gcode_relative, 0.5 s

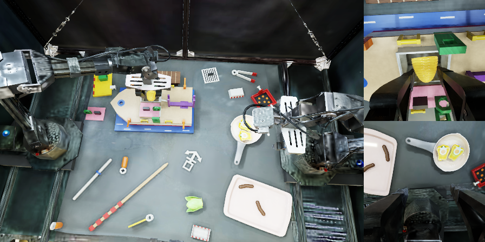R 13 -276 233, 1 16 -99, 100 1 1, 61. L 186 118 90, 4 1 -100, 2 -100 -1, 31. Camera -208 -18 899, 35 2 -94, 6 -100 0

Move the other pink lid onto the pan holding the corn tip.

T1 G91 G1 X0.0 Y0.0 Z0.0 A0.0 B0.0 C0.0 S62.8
T2 G91 G1 X1.2 Y0.3 Z1.4 A0.0 B0.2 C0.0 S46.0
